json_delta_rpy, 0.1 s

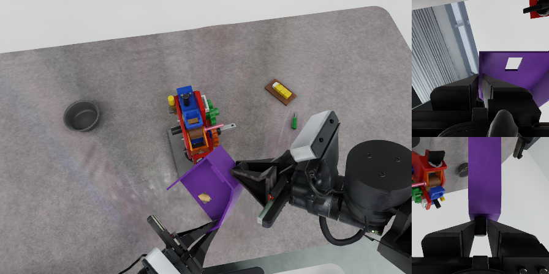R 264 -69 352, 52 75 -42, -55 67 50, 16. L 198 -20 239, 53 -85 -2, 83 51 24, 3. Camera 162 1 748, 38 -6 -92, -16 -99 0

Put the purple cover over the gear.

{"right": {"grip": 0.00}, "left": {"grip": 0.00}}
